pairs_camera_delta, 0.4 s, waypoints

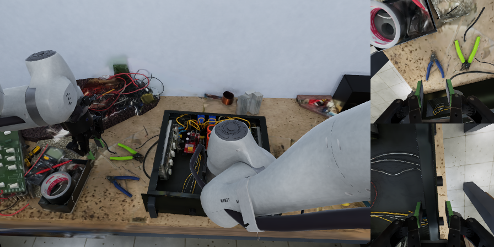R 100 242 790, 2 67 74, -13 73 -67, 45. L -291 86 834, 11 71 70, 39 -68 63, 45. Camera 833, -2 -68 -73

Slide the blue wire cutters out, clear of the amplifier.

R: position x=-4 y=-50 z=-51 rotation rx=-0.5 ry=+0.1 rz=-0.4 grip=-1 | L: position x=+1 y=+2 z=+1 rotation rx=-0.1 ry=-0.1 rz=-0.1 grip=-1
